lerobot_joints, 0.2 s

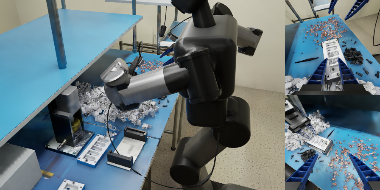R joints 47 -38 -47 -124 74 -59 34, 242 -410 134, 74 33 -59, 40 -92 -2, 102. L joints -72 20 -70 -71 -70 -42 -26, 325 -229 78, -19 -79 -58, -96 27 -6, 35. Camera -49 917 755, 26 -81 -54, -95 -30 0
{"right_j1.pos": 46.6, "right_j2.pos": -37.9, "right_j3.pos": -47.1, "right_j4.pos": -123.6, "right_j5.pos": 73.8, "right_j6.pos": -58.8, "right_j7.pos": 33.9, "right_grip.pos": 100, "left_j1.pos": -72.4, "left_j2.pos": 19.6, "left_j3.pos": -69.9, "left_j4.pos": -70.9, "left_j5.pos": -70.1, "left_j6.pos": -41.8, "left_j7.pos": -26.0, "left_grip.pos": 34}

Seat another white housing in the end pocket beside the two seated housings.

{"right_j1.pos": 46.6, "right_j2.pos": -37.9, "right_j3.pos": -47.1, "right_j4.pos": -123.6, "right_j5.pos": 73.8, "right_j6.pos": -58.8, "right_j7.pos": 33.9, "right_grip.pos": 100, "left_j1.pos": -73.7, "left_j2.pos": 21.1, "left_j3.pos": -69.8, "left_j4.pos": -73.1, "left_j5.pos": -70.2, "left_j6.pos": -41.8, "left_j7.pos": -28.3, "left_grip.pos": 33}
